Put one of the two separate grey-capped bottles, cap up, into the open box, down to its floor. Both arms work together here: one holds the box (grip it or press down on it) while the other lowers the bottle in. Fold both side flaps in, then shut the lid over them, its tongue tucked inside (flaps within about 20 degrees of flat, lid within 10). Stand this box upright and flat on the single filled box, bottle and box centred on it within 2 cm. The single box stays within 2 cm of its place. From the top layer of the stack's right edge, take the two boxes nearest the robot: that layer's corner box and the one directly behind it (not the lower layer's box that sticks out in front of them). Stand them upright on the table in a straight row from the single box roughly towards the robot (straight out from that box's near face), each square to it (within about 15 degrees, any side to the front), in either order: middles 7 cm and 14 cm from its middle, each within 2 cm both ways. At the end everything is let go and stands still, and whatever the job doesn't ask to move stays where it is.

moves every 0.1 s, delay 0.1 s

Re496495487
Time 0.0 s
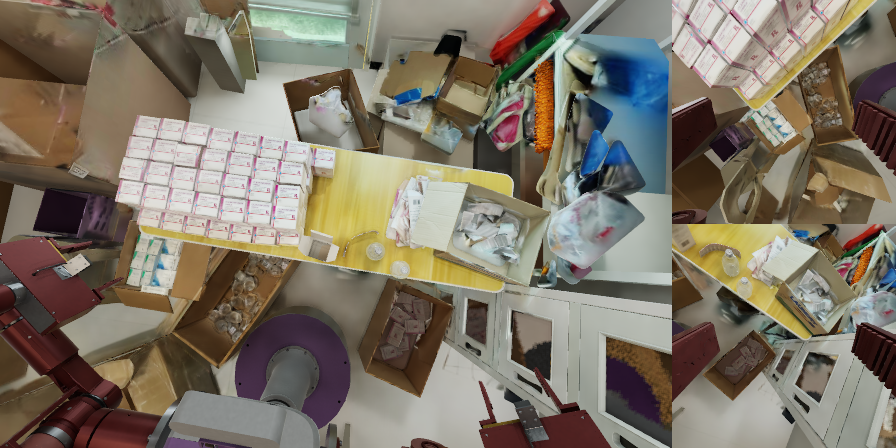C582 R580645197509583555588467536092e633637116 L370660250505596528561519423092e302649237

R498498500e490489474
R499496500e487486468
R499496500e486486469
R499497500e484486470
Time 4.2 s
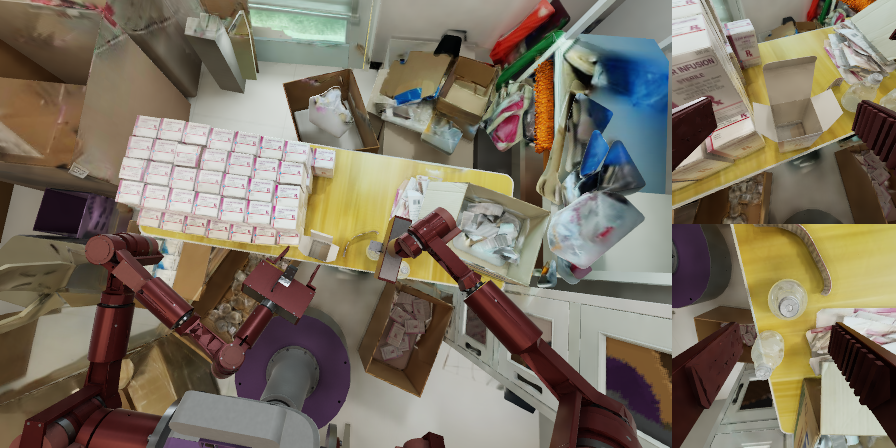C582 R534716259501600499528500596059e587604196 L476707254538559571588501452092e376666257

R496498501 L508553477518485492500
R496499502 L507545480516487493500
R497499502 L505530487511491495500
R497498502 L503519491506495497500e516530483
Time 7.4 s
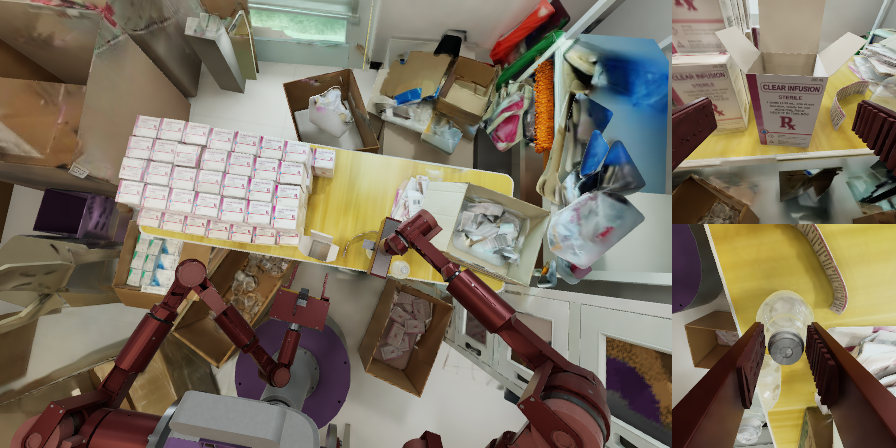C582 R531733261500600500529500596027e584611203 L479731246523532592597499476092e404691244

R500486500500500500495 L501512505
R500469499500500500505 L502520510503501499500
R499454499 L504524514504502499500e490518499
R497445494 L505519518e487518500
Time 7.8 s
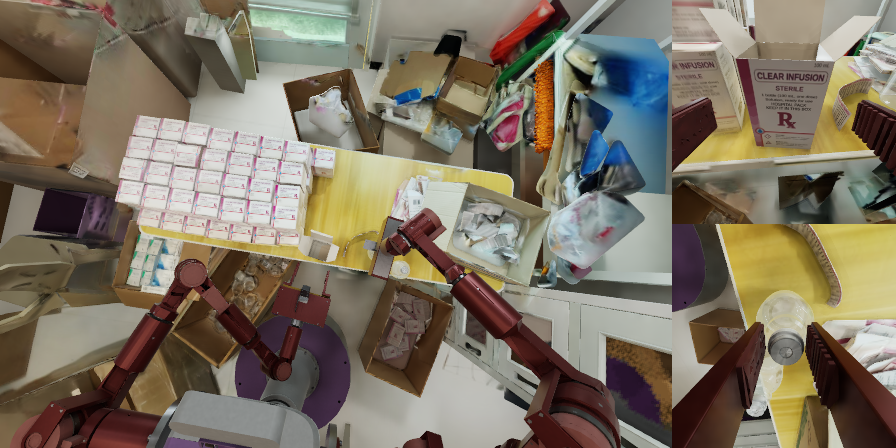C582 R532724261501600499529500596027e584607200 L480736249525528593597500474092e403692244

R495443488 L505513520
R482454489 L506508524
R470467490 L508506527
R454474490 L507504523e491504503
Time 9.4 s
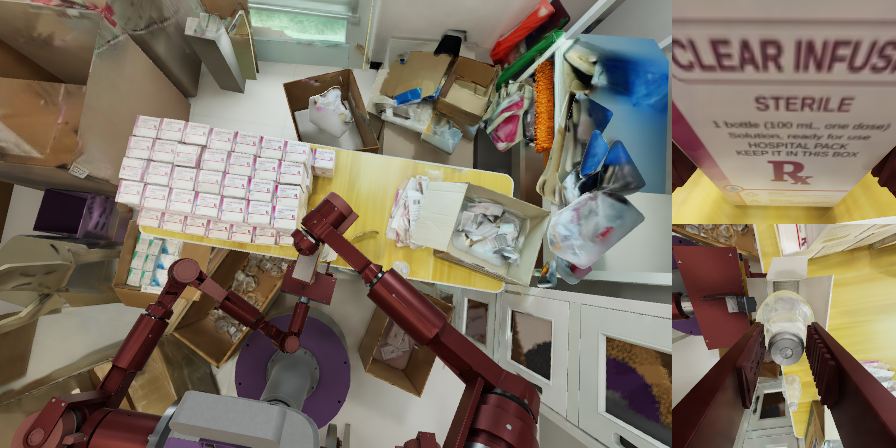C582 R485697260500600500530500595027e552599204 L485742264525526593597500474073e395699245

R497503502499500499500 L500500500500500500495
R494506504499499499500 L500500500500500500505
R494510503
R496512502499498499500
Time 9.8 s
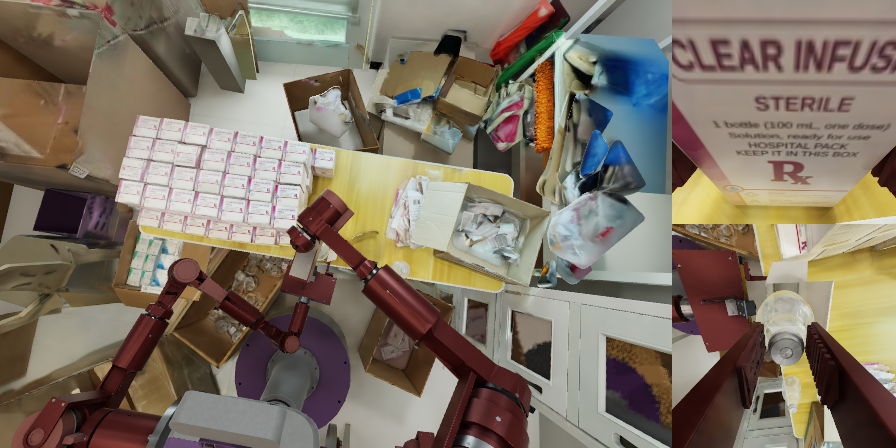C582 R484698261501600499530500596027e550600205 L485742264525526593597500474073e395699245

R498511502
R499510501
R500506501e505506505
Re505504503
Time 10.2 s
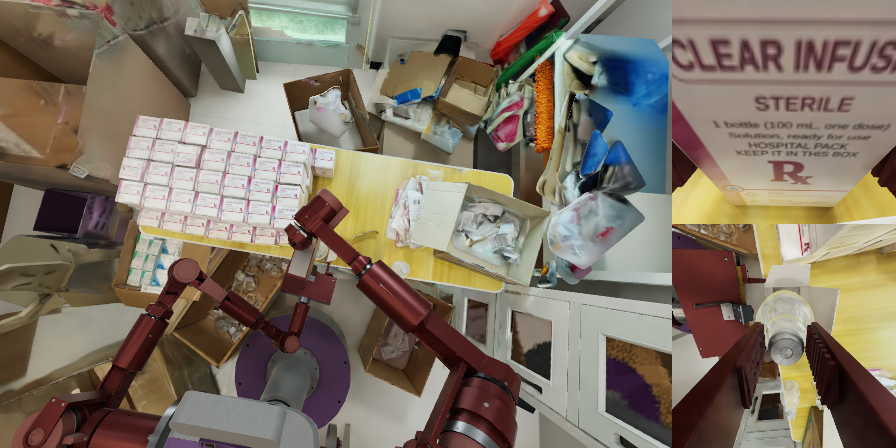C582 R483702262502600499528501596027e548603207 L485742264525526593597500474073e395699245

hold
hold
hold
R501500500501500501500
R502501501
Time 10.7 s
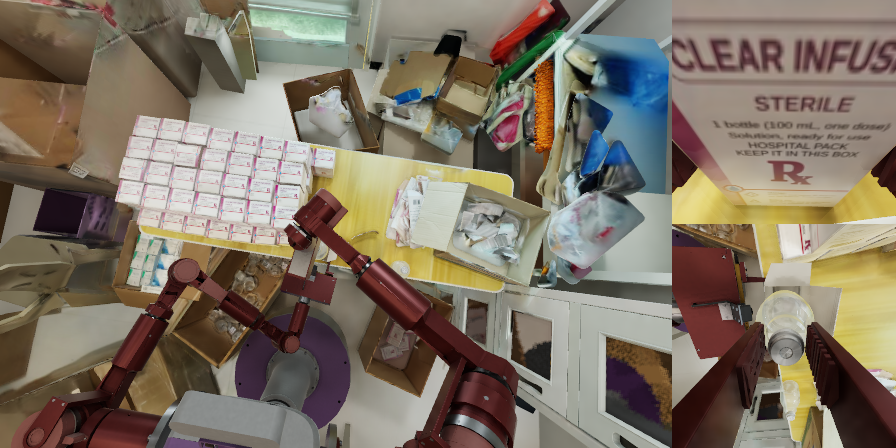C582 R483703262502600499528501596027e549604208 L485742264525526593597500474073e395699245

R502502502
R502504501501499501500
R501505500
R501506500
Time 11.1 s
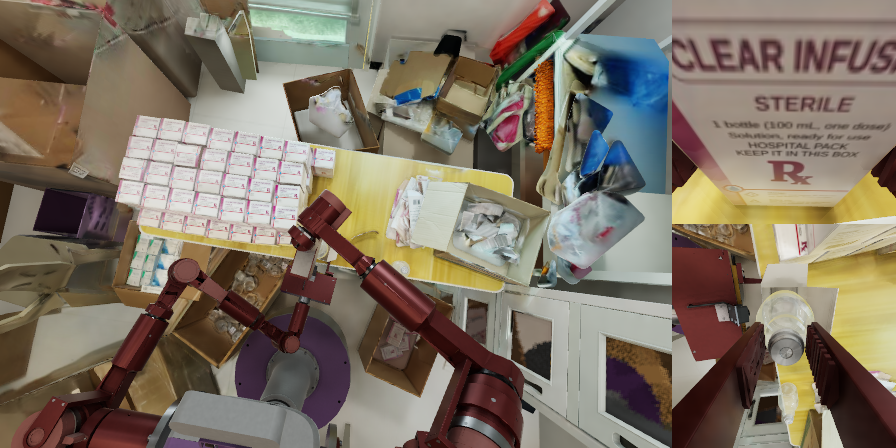C582 R483704262501600500527500596027e551604208 L485742264525526593597500474073e395699245

R500507501e503507505
R500507500e504508506
R500511499
R500516500
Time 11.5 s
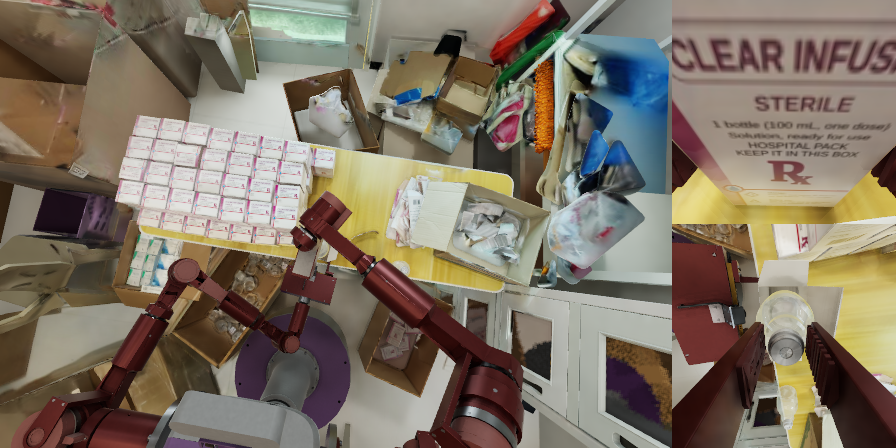C582 R483707263500600500527499596027e552606210 L485742264525526593597500474073e395699245

R500524500
R500529500
R500531500
R500532500
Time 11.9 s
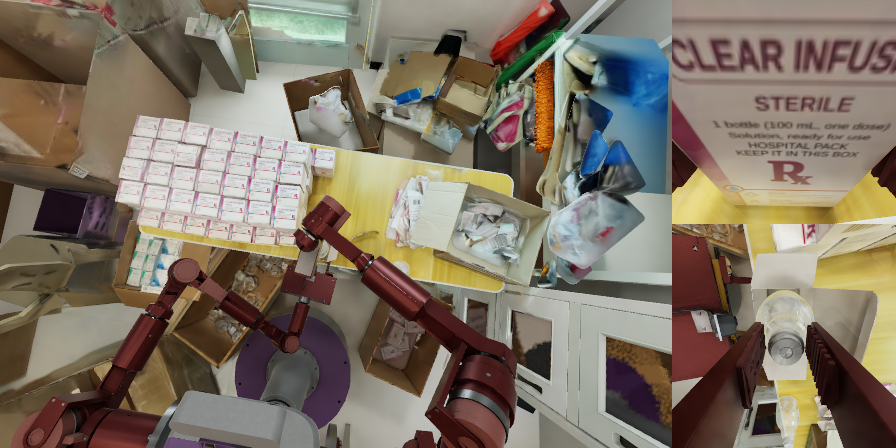C582 R483717263500600501527500596027e552610212 L485742264525526593597500474073e395699245

R500528500
R500524499
R499519499e503515509
R500515500e504514508
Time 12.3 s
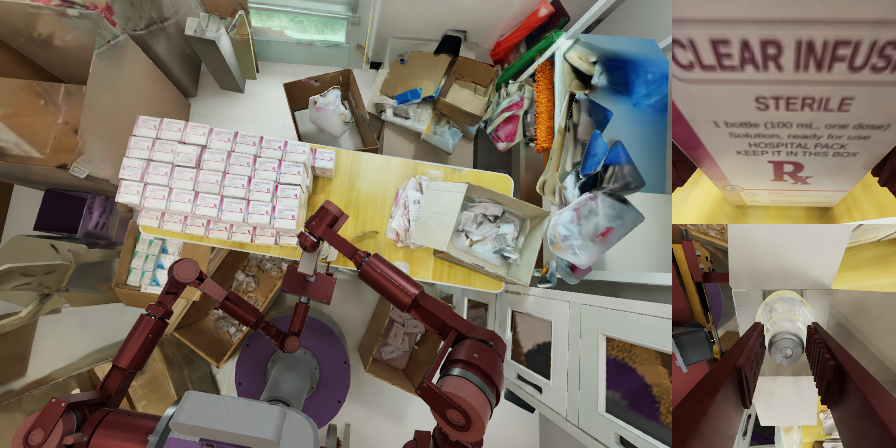C582 R483728263500600501527499596027e552614216 L485742264525526593597500474073e395699245

R500511500
R500508500
R500504500500500500514
R500502500500500500511
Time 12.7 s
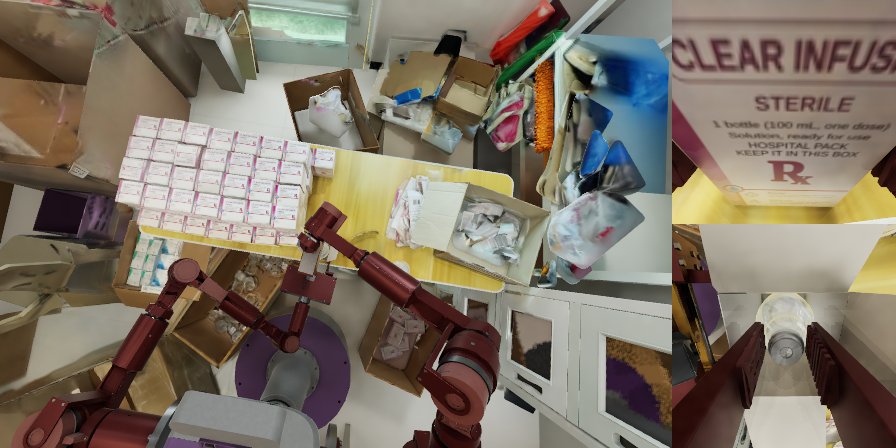C582 R483732263500600500527500596031e552618217 L485742264525526593597500474073e395699245

hold
hold
hold
hold
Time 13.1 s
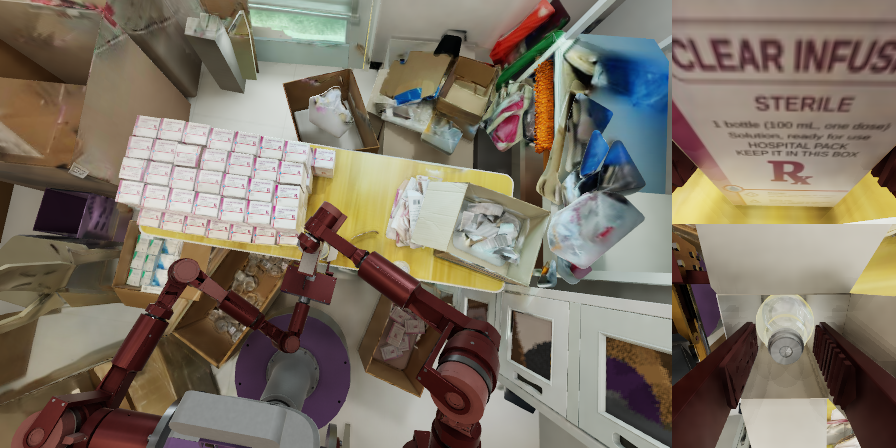C582 R483732263500600500527500596038e552618218 L485742264525526593597500474073e395699245

R500502500
R500503500
R500496500
R500488500
R507480498499499500495
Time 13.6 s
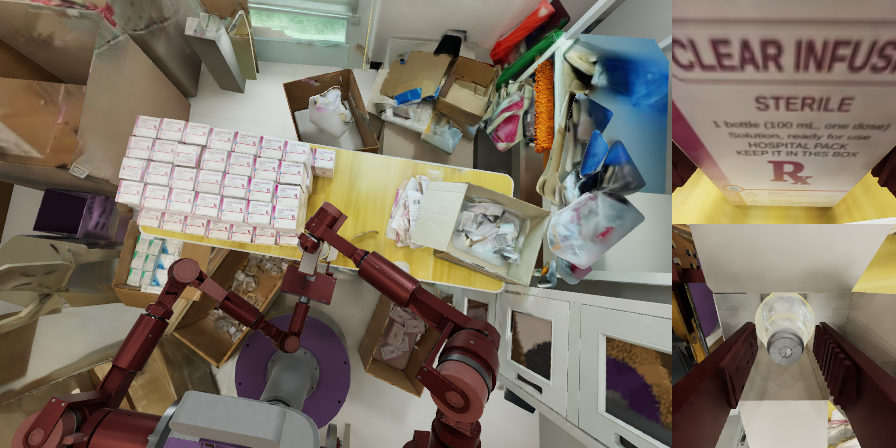C582 R483732263500600500527500596038e553618217 L485742264525526593597500474073e395699245

R513475495499499500495
R529474491500500500491
R542476487500500500491
R542486489500500500491
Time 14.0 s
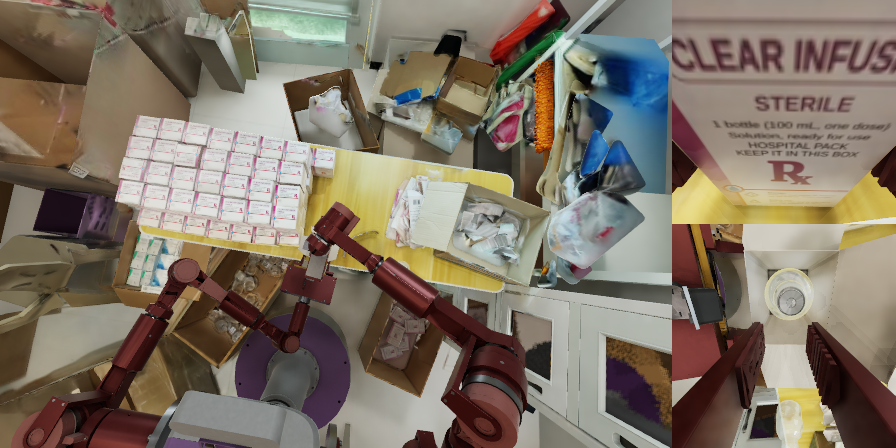C582 R491722259500600499526501597026e560612213 L485742264525526593597500474073e395699245

R536497491500501500491
R519511495500501500491
R504520499500500500492
R486515504500500500494
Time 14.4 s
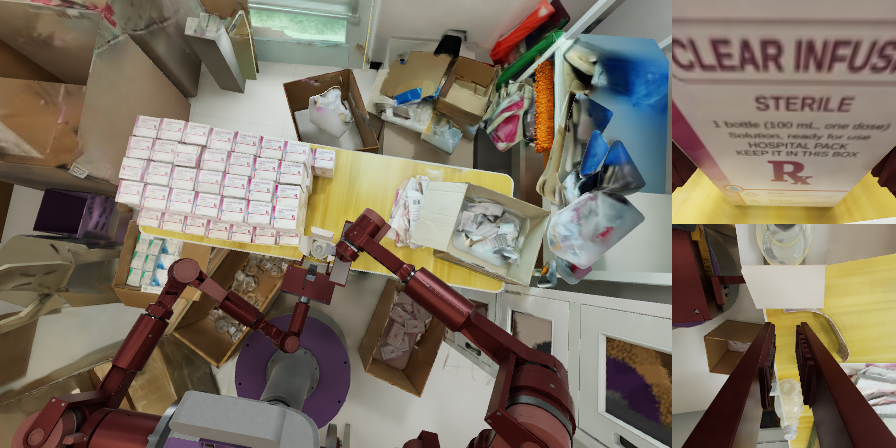C582 R504723257500600499527500596011e569609209 L485742264525526593597500474073e395699245

R474506507500500500495
R473504507
R476506506
R482507504
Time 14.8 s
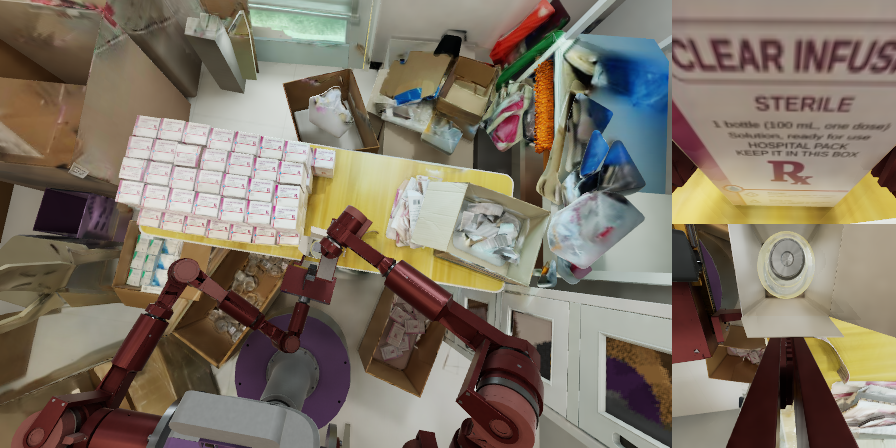C582 R495726259501600500527500596000e563613213 L484742264525526593597500475073e395699245

R487507503
R491505502
R492504502
R491501502
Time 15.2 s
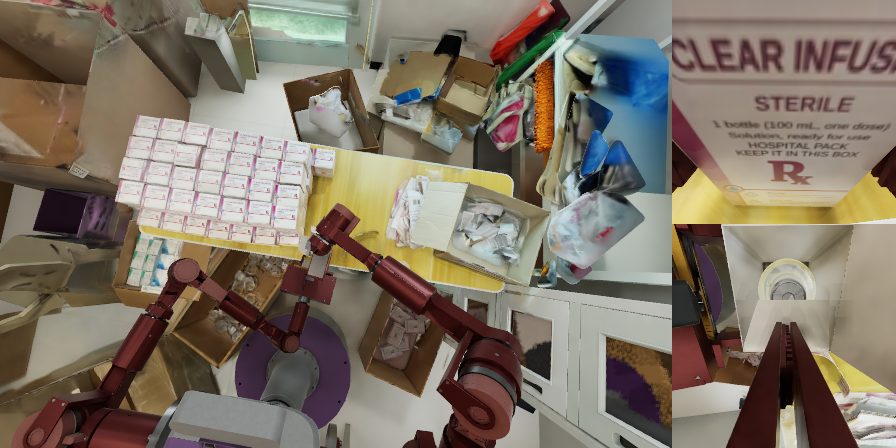C582 R490728260501600499527500596000e558615215 L484743264525526593597500475073e395699245

R490499502501500500500
R481491505508500498500
R475483507513500496500
R464478510519499494500e461478487
